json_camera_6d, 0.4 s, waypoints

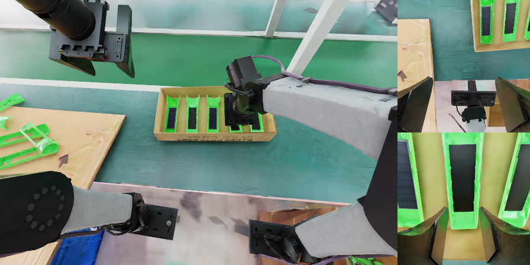R 131 -36 569, 2 3 100, 100 -3 -2, 42. L -189 -136 346, 7 3 100, 99 9 -7, 87. Camera 549, -2 -47 -88
{"right": {"position": [0.131, -0.036, 0.569], "rotation": [-0.033, -0.999, 0.029, 0.999, -0.034, -0.024], "gripper": 0.042}, "left": {"position": [-0.189, -0.136, 0.346], "rotation": [0.089, -0.996, 0.026, 0.994, 0.087, -0.070], "gripper": 0.087}}

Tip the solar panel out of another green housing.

{"right": {"position": [0.122, -0.075, 0.510], "rotation": [0.005, -0.995, -0.101, 1.000, 0.003, 0.026], "gripper": 0.062}, "left": {"position": [-0.188, -0.135, 0.346], "rotation": [0.089, -0.996, 0.026, 0.994, 0.087, -0.070], "gripper": 0.087}}
